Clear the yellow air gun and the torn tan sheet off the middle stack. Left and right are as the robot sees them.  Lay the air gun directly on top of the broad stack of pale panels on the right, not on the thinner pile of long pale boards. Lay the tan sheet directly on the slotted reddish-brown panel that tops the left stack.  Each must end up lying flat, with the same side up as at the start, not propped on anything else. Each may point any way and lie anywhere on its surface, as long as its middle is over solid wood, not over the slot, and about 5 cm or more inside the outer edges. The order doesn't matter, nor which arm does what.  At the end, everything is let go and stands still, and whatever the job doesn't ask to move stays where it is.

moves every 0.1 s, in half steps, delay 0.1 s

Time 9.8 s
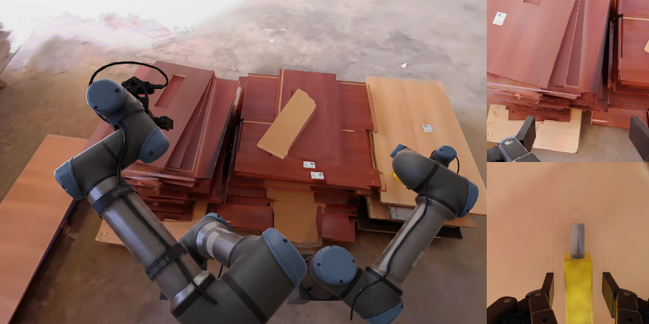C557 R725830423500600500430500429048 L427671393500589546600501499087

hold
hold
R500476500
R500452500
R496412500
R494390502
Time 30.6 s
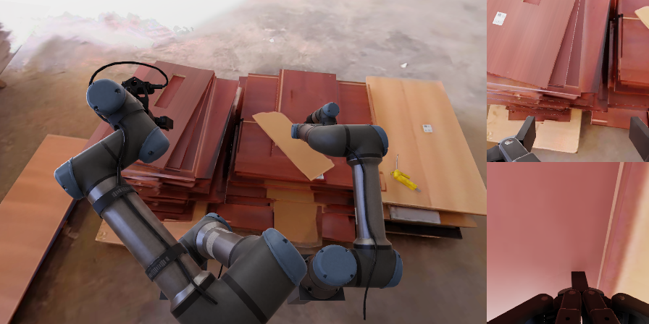C557 R585815515473589538414496448000 L427671393500589546600501499087

R500492502
R500494502
R500494502
R500494502
R500496502
hold
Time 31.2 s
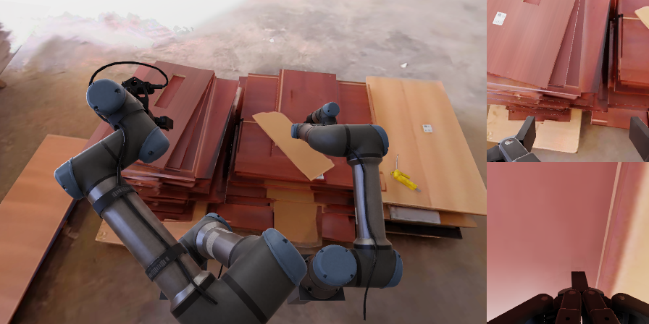C557 R585815515474589538414497448000 L427671393500589546600501499087

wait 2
R498500498
R496500496
R494500492
R493500490
R491500489
R491500489
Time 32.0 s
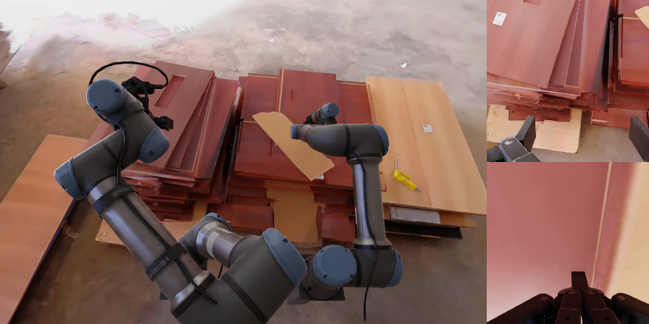C557 R584814514474589538414497448000 L427671393500589546600501499087

R491500487500498500500
R489500487
R487500485
R487500485
R489500485500498500500
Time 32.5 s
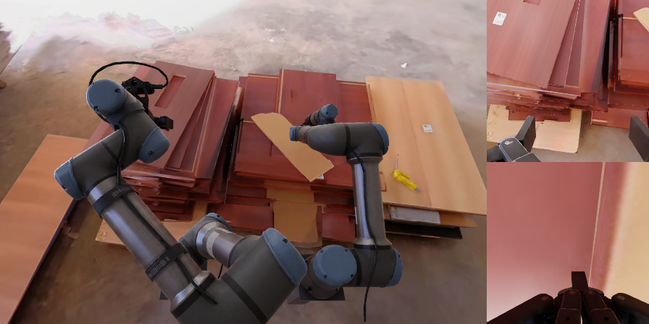C557 R582814511473589538415497448000 L427671393500589546600501499087

R489502485
R487502483
R485504481
R489504487
R491504489498498500500
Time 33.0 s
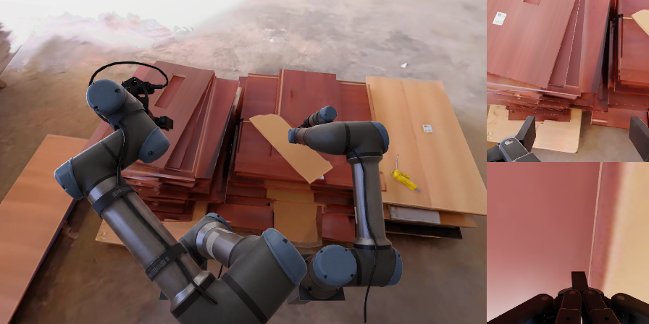C557 R580814508473588538415497447000 L427671393500589546600501499087

R491504487
R489504487
R489506487
R489506489498498500500
R489506487
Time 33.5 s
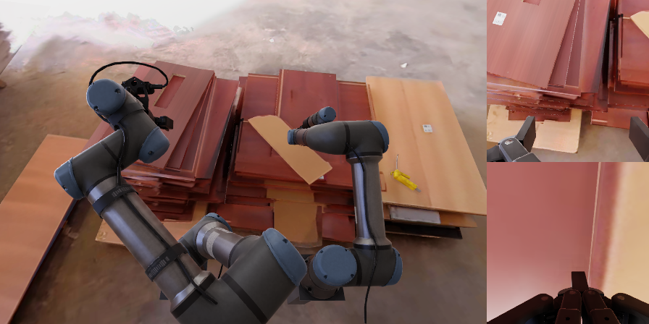C557 R578813506473589538415497447000 L427671393500589546600501499087

R493506488
R493506488
R493506488
R491506489
R491506489
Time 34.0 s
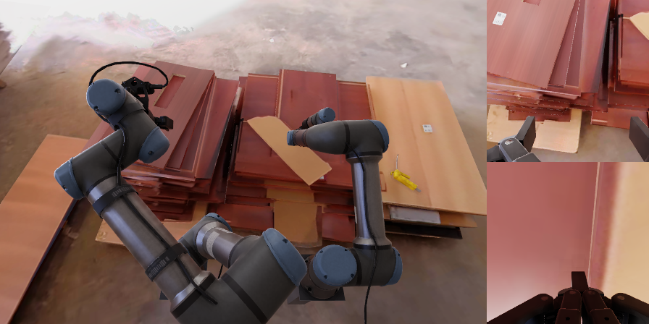C557 R577813504473589538416497446000 L427671393500589546600501499087

R493508490500498500500
R493508490
R493508490
R493508488
R493508488
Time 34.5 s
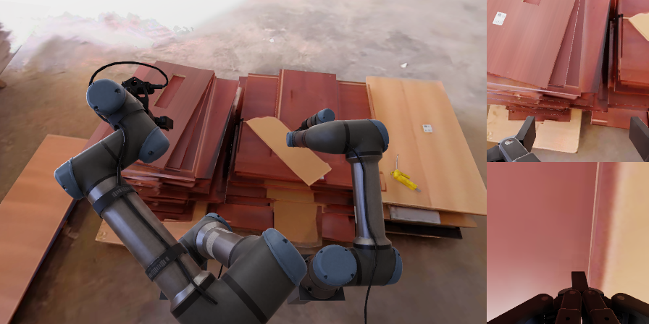C557 R576813503473588538416498446000 L427671393500589546600501499087

R493508490
R493508490
R491508491
R491508489
R493508488
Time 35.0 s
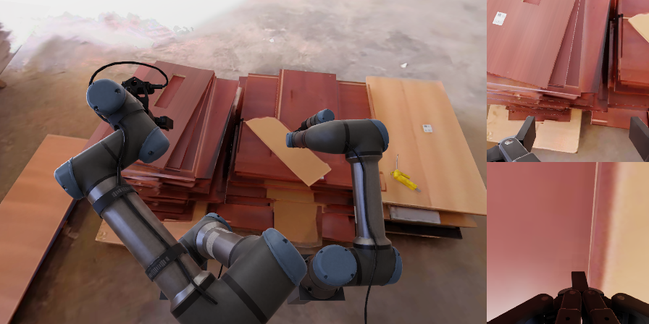C557 R575813502473588538416498446000 L427671393500589546600501499087

R493508488496498502500
R493508490
R496508492
R498508494
R498508494
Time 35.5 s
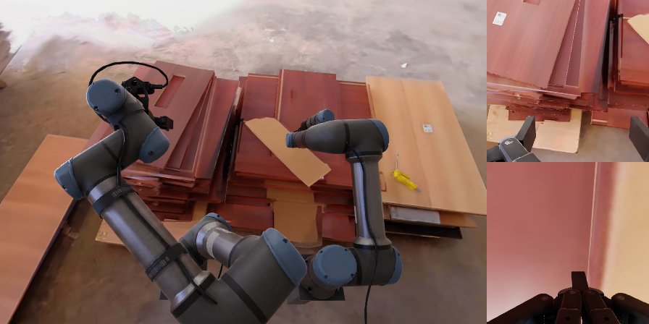C557 R575813501472588538416497445000 L427671393500589546600501499087

R498508494
R498508494
R498508494
R498508494
R498508494
R498508494
R498508494
R498508494
R498508494
R498508494
R506492502
R517476509
R518448501
R511428489
R500420442
R498424408502498498500
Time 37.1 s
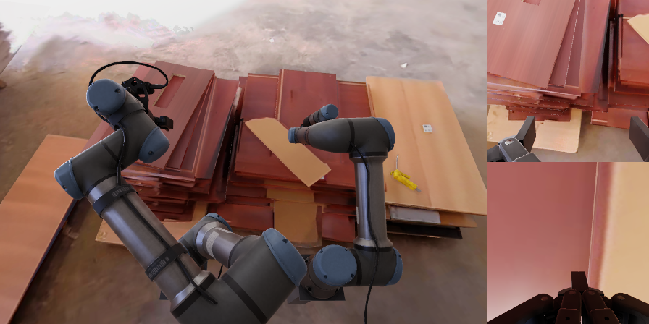C557 R577803500472589537417496445000 L427671393500589546600501499087

R499436380509490491500
R501448380517482485500
R505468387523476479514
R508480399527472476507
R510494399534466470513
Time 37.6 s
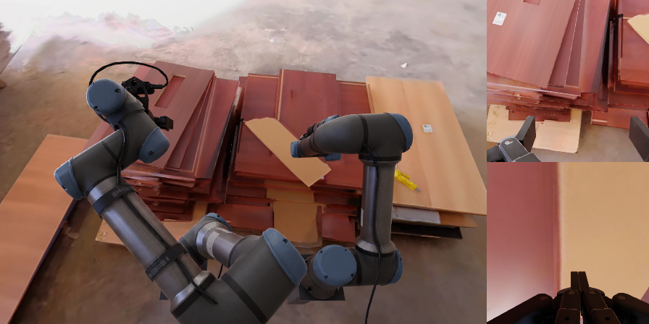C557 R577791475476587543424511436008 L427671393500589546600501499087

R511498391538460466500
R511500383542456461514
R513500383542456461507
R513504379544456461513
R513506379542456461506
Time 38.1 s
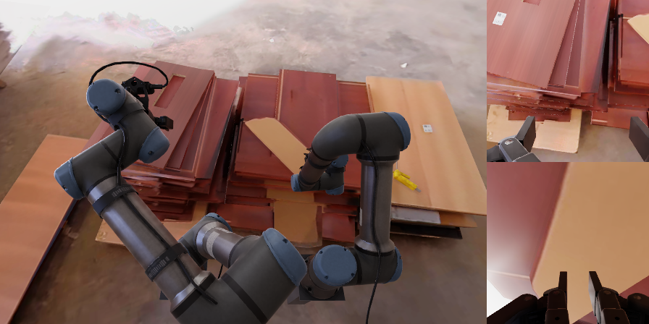C557 R580790449482575564456551426022 L427671393500589546600501499087

R513506379542456461514
R513506379542456461508
R511516389542460465514
R510524399540464469507
R509548419541474481506
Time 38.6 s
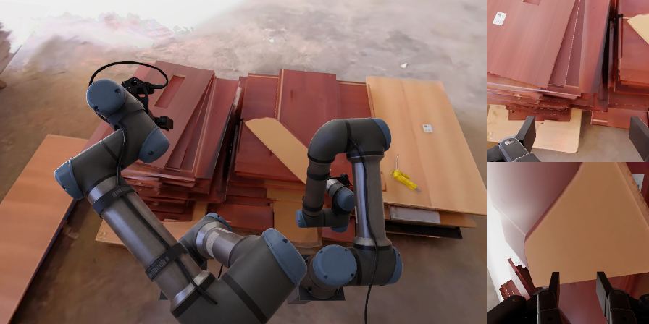C557 R583791423477555580499582443040 L427671393500589546600501499087

R508564433541482487500
R505582458540490500500
R504586472536494504500
R503578484529498508500
R501566488522500507500
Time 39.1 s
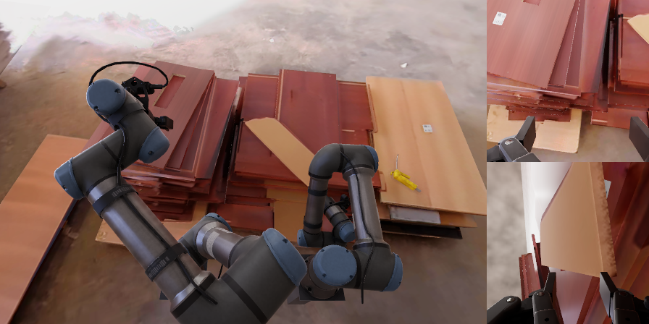C557 R585806412470529591509596473043 L427671393500589546600501499087

R500538494512500505500
R500518496
R500502496
R500502496
R500502496
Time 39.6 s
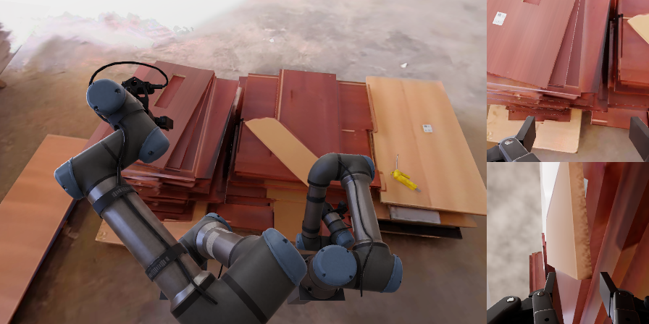C557 R585812411469521593506598480043 L427671393500589546600501499087

R500504498
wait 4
R497504514
R492506529
R486506541
R485504543
R487506543
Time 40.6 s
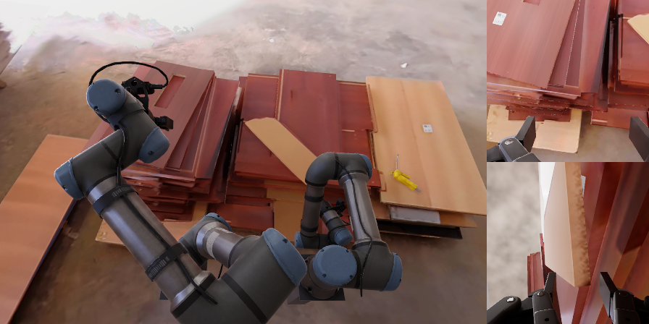C557 R583814415469521593506598480043 L427671393500589546600501499087

R488506541
R488504537
R490502533
R493500520500500500460
R499498510500500500460
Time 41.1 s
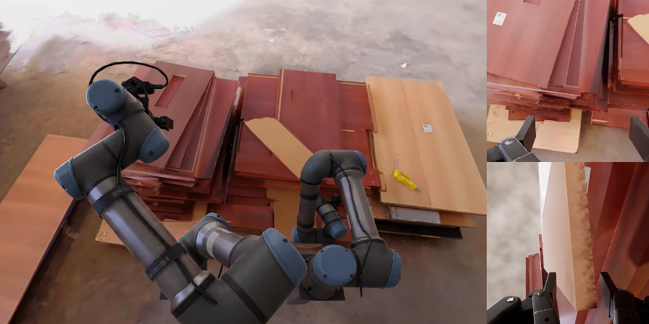C557 R580816423469521593506598480042 L427671393500589546600501499087

R498496504500500500460
R500496502500500500475
R500496502500500500475
R500496502500500500475
hold
hold
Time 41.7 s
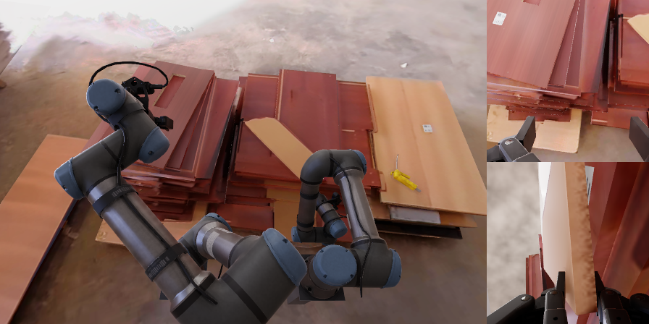C557 R580815424469521593506598480026 L427671393500589546600501499087

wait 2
R500482500504500500490
R500464500506500502490
R500446500508500502490
R500444500508500504477
R500440502510500503478
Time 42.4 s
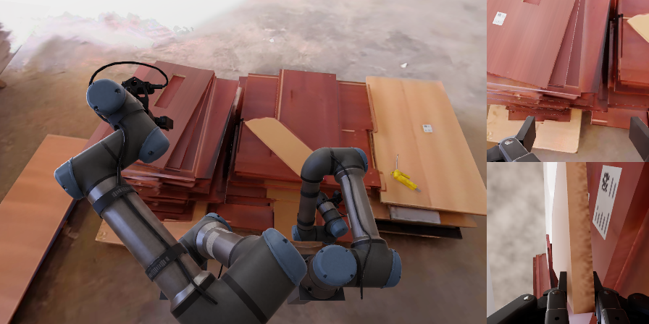C557 R580808424469518593506598483022 L427671393500589546600501499087

R498438504510500503480
R497422510512500503482
R495408514514500505483
R493398518514500505482
R493398516514500505490
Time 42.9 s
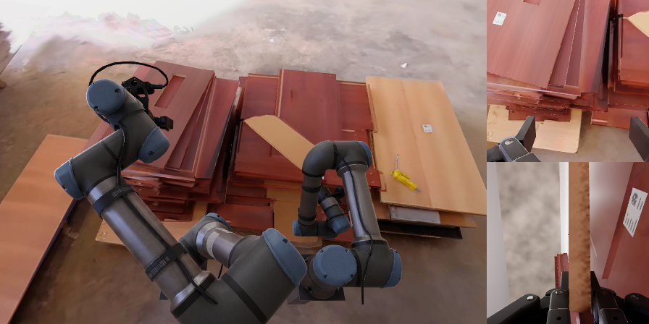C557 R580792426468509594502600492019 L427671393500589546600501499087

R495414514512500503490
R497432510512500503490
R498464506506500502490
R498482502
hold
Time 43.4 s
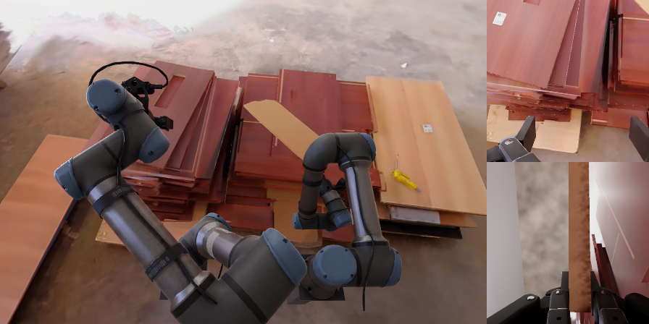C557 R579776429468501595500600499019 L427671393500589546600501499087

hold
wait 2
R476494503502498500490
R452490507502496500490
R413486511502492500490
R395482514502490500490
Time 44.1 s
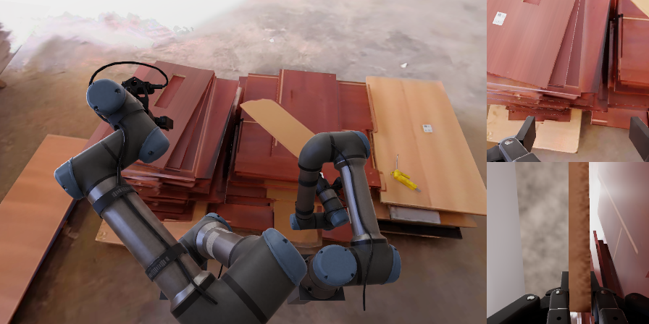C557 R573775430467500594500600500019 L427671393500589546600501499087

R377480518502486500490
R377480518502486500490
R373484516500486500490
R372486512500486500490
R372488508500484502490
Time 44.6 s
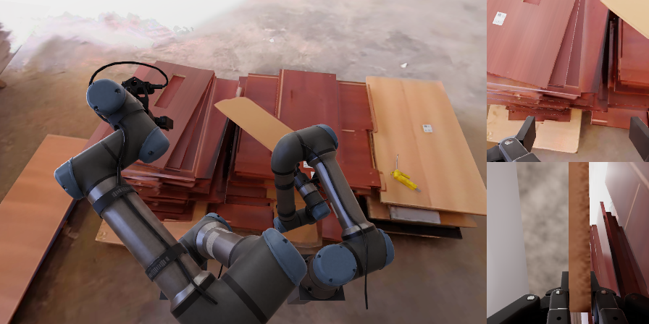C557 R545771433457499590500600501019 L427671393500589546600501499087

R372490506502482502490
R366494504500480500490
R364498502500480500490
R360500499500478500490
R362502496502478500490
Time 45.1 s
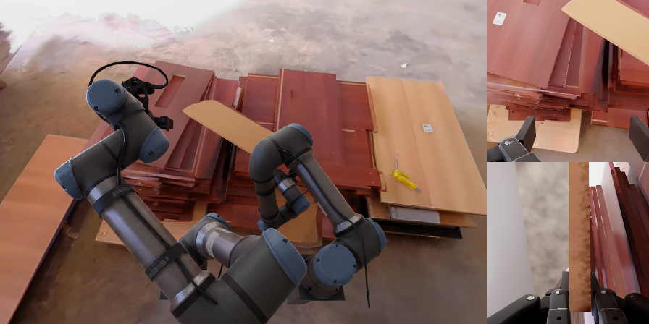C557 R514770434444499583499600501019 L427671393500589546600501499087

R360500497500476500490
R360500497500476500490
R360500497500476500490
R360502497500478500490
R362502496500478500490
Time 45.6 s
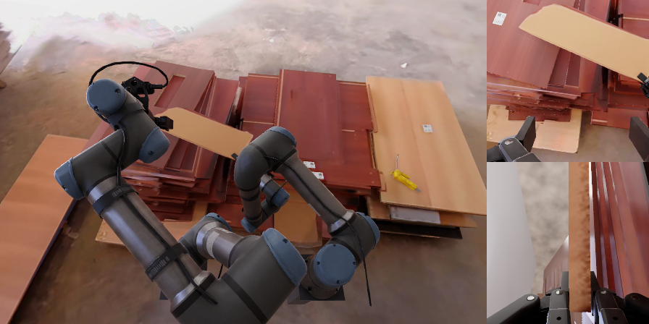C557 R482770434430499571499600501019 L427671393500589546600501499087

R362500496500476500490
R361500494502476500490
R363500494500476500490
R383502495500482500490
R404510496498484500490
